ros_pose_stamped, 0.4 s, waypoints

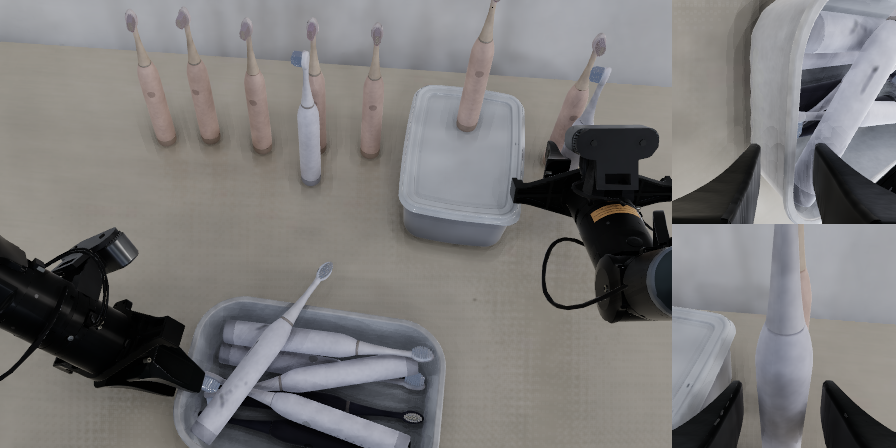R 532 -256 82, 93 9 -35, 10 -99 0, 41. L 239 132 72, -5 -64 -77, -5 -76 64, 30. Camera -3 -40 727, 54 5 -84, 9 -100 0
right_pose: {position: {x: 0.5322, y: -0.2560, z: 0.0819}, orientation: {x: -0.819, y: -0.041, z: -0.571, w: 0.028}}
right_gripper: {position: 0.0415}
left_pose: {position: {x: 0.2388, y: 0.1324, z: 0.0716}, orientation: {x: 0.939, y: -0.032, z: -0.017, w: 0.342}}
left_gripper: {position: 0.0297}

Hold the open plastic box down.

right_pose: {position: {x: 0.4951, y: -0.2620, z: 0.0943}, orientation: {x: -0.827, y: -0.033, z: -0.560, w: 0.024}}
right_gripper: {position: 0.0417}
left_pose: {position: {x: 0.2385, y: 0.1459, z: 0.0994}, orientation: {x: 0.944, y: -0.056, z: -0.030, w: 0.323}}
left_gripper: {position: 0.0303}
